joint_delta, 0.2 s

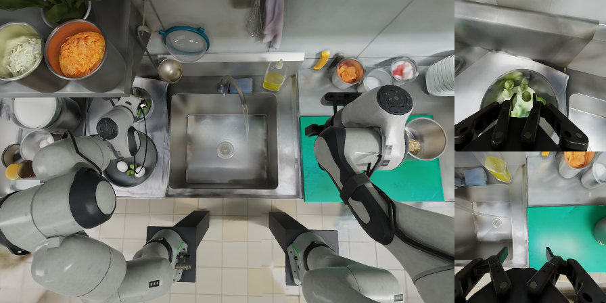R joints 3 -12 -2 -140 0 128 0, 456 -302 240, 0 1 -100, 0 -100 -1, 88. L joints 11 33 4 -131 7 196 -9, 640 466 65, 55 13 -83, 25 -97 2, 41. Camera 299 0 1018, 12 5 -99, 1 -100 -5

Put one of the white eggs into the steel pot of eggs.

R500500500500500500500499 L497424504435503488502499
